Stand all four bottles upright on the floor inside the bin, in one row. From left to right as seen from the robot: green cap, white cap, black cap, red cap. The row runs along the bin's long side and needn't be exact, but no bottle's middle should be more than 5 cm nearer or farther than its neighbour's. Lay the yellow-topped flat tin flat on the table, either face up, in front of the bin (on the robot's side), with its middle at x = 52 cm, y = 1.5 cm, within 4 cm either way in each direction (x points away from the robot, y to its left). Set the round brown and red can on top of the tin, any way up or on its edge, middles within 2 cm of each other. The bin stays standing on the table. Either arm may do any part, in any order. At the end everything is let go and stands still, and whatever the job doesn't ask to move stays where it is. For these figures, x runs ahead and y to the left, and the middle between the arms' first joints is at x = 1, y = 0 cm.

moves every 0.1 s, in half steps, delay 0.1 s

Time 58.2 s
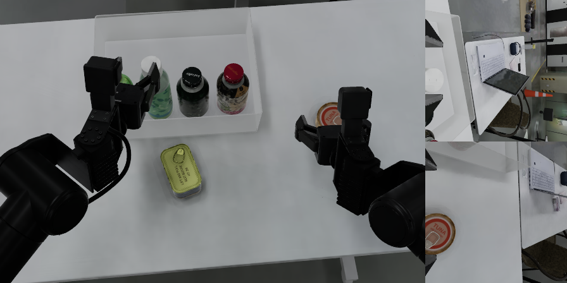C567 R558725357498562579600501501096e602665243 L468695369519536591598499480056e410673247

R524530499490510499500 L434496468
R520526497490510499500 L436502470
R516524499492508502500 L439504473
R514520501494506502500 L445504475
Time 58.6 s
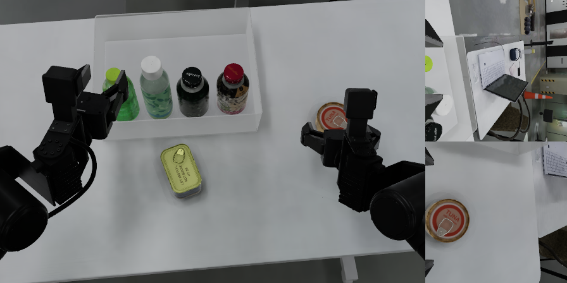C567 R563731356504568573600500494101e600665244 L456692364518536591598499481056e400671240

R512518501494504500500 L449504477
R508512500 L453504479
R508510500498502500500 L459506482
R504508500 L475508489
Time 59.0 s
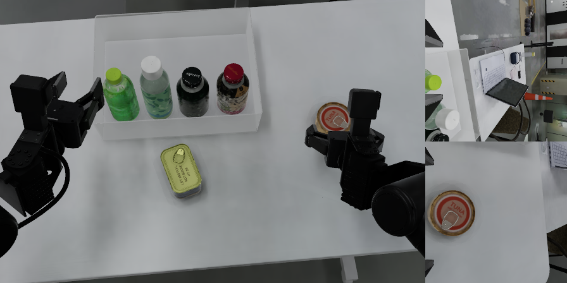C567 R566734356506570571600500492101e599666245 L447691360518536591598499481056e393668235

R500504500 L479508489
R496500502 L477506489
L476506491
L482506491
